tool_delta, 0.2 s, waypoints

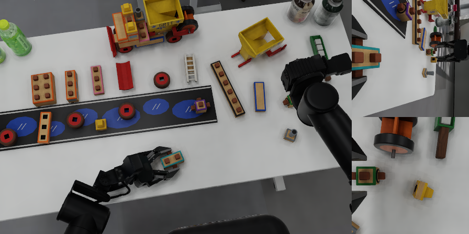R 352 1052 407, 17 98 4, 27 0 -96, 44. L -13 1096 221, 87 33 37, 39 1 -92, 54. Camera 1113, 0 95 31, 100 0 0

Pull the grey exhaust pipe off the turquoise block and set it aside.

R500500500500500500501 L500500500500500500464
